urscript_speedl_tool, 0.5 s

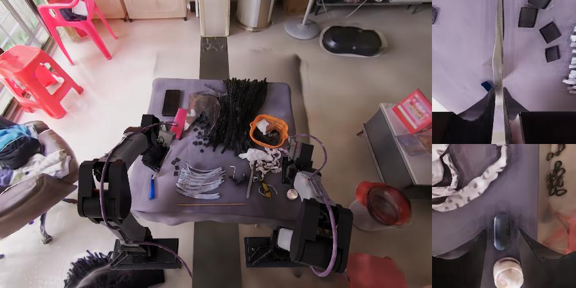R 287 862 347, 17 86 47, 98 -12 -14, 36. L -245 841 382, 6 99 14, 91 0 -40, 9. Camera 886, -1 86 51, 100 1 0

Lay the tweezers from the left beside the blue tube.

speedl(in_tool([0.037, -0.041, -0.095, 0.03, -0.20, 0.05]), a=5) # right
rq_move(148) # right
speedl(in_tool([-0.100, -0.042, -0.017, 0.08, 0.00, -0.44]), a=5) # left
rq_move(255) # left
